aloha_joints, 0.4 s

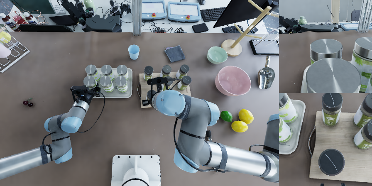R joints 22 -57 114 -98 88 68, 390 -98 157, 30 3 -95, 10 -99 0, 30. L joints -20 -106 -87 -144 -45 -65, 530 271 58, 88 -7 -47, -8 -100 0, 66. Camera 197 -10 814, 34 -2 -94, -1 -100 1
[-0.342, -1.846, -1.521, -2.515, -0.782, -1.128, 0.75, 0.391, -0.995, 1.991, -1.714, 1.544, 1.193, 0.35]

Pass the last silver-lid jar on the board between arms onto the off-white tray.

[-0.300, -1.775, -1.656, -2.434, -0.743, -1.153, 0.93, 0.356, -1.030, 1.854, -1.543, 1.517, 1.216, 0.34]
